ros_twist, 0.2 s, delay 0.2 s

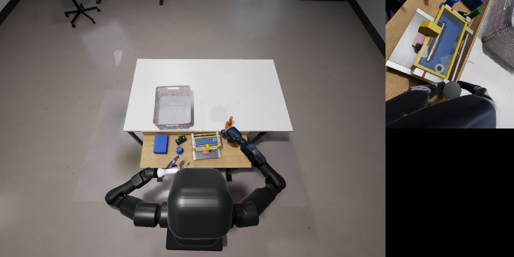R 453 -193 132, 15 59 -80, 80 40 45, 19, tips -17 99 164, -19 138 178, -22 93 113, -40 97 114, -58 100 109. L 278 76 146, 88 -48 -3, -47 -88 5, 69, tips -12 95 158, -13 184 161, 3 107 105, 22 112 108, 41 115 108. Camera 80 18 1116, 40 -1 -92, 0 -100 1

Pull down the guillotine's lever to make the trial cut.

right_twist: {linear: {x: 0.086, y: 0.011, z: 0.020}, angular: {x: -0.06, y: 0.67, z: 0.00}}
right_gripper: {position: 0.000}
right_thumb: {thumb_x: 0.000, thumb_y: 0.000, thumb_z: 0.000}
right_index: {index_x: 0.000, index_y: 0.000, index_z: 0.000}
right_middle: {middle_x: 0.000, middle_y: 0.000, middle_z: 0.000}
right_ring: {ring_x: 0.000, ring_y: 0.000, ring_z: 0.000}
right_little: {little_x: 0.000, little_y: 0.000, little_z: 0.000}
left_twist: {linear: {x: 0.000, y: 0.000, z: 0.000}, angular: {x: 0.00, y: 0.00, z: 0.00}}
left_gripper: {position: 0.074}
left_thumb: {thumb_x: 0.000, thumb_y: 0.000, thumb_z: 0.000}
left_index: {index_x: 0.000, index_y: 0.000, index_z: 0.000}
left_middle: {middle_x: 0.000, middle_y: 0.000, middle_z: 0.000}
left_ring: {ring_x: 0.000, ring_y: 0.000, ring_z: 0.000}
left_little: {little_x: 0.000, little_y: 0.000, little_z: 0.000}
